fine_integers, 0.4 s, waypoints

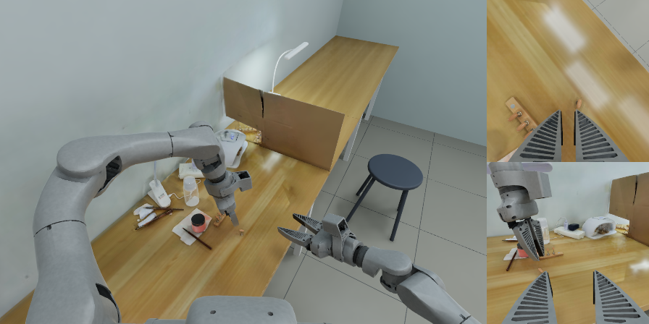R 471 -154 116, 67 66 -34, 70 -71 0, 69. L 520 27 64, 9 -21 -97, -93 -37 -1, 20. Camera -125 1 878, 76 0 -64, 2 -100 2
47123,-15397,11579,-20955,-8633,-14713,6854,51965,2748,6352,24845,-16932,2861,1962

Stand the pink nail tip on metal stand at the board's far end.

47123,-15394,11581,-20946,-8643,-14708,7008,50680,422,6606,22692,-19439,2420,1976
